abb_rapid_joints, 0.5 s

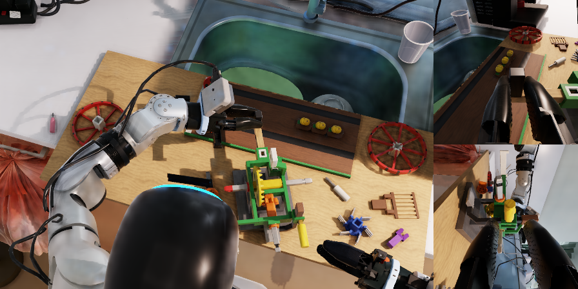R joints 14 -73 7 10 -92 -62 -83, 151 -191 104, 30 96 0, -2 1 100, 27. L joints -61 37 -52 24 -53 11 -39, 370 -43 117, 27 -93 -26, -96 -28 -2, 14. Camera -90 -50 860, 47 8 -88, 16 -99 0
T_ROB_R: MoveAbsJ [14.5,-72.7,7.4,9.8,-91.6,-62.3,-83.2], vmax, fine, tool0;
T_ROB_R: g_MoveTo 27.5;
T_ROB_L: MoveAbsJ [-61.4,36.7,-51.9,24.0,-52.7,11.2,-39.1], vmax, fine, tool0;
T_ROB_L: g_MoveTo 13.9;

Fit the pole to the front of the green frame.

T_ROB_R: g_MoveTo 27.6;
T_ROB_L: MoveAbsJ [-63.0,38.8,-53.2,17.8,-53.6,17.0,-36.8], vmax, fine, tool0;
T_ROB_L: g_MoveTo 0.0;
